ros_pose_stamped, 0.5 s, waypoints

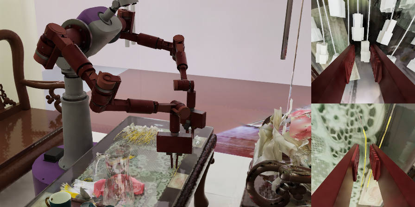R 531 -240 12, 1 0 -100, 98 20 1, 14. L 521 73 17, 0 0 -100, -97 22 1, 21. Camera 959 -1676 866, -32 88 -34, 94 34 0
right_pose: {position: {x: 0.5305, y: -0.2404, z: 0.0121}, orientation: {x: 0.631, y: 0.776, z: 0.003, w: 0.001}}
right_gripper: {position: 0.0140}
left_pose: {position: {x: 0.5210, y: 0.0735, z: 0.0170}, orientation: {x: 0.623, y: -0.783, z: -0.003, w: 0.000}}
left_gripper: {position: 0.0208}

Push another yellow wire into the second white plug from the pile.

right_pose: {position: {x: 0.5292, y: -0.2401, z: 0.0120}, orientation: {x: 0.632, y: 0.775, z: 0.003, w: 0.000}}
right_gripper: {position: 0.0033}
left_pose: {position: {x: 0.5201, y: 0.0735, z: 0.0161}, orientation: {x: 0.617, y: -0.787, z: -0.003, w: 0.001}}
left_gripper: {position: 0.0000}
